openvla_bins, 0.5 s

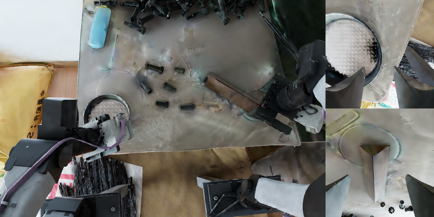R 281 -17 671, -1 26 97, -53 81 -23, 87. L -158 83 642, 48 -4 88, 33 93 -14, 44. Camera 704, 0 -24 -97

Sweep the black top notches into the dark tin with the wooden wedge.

128 128 128 128 128 128 255 128 128 128 129 128 129 124
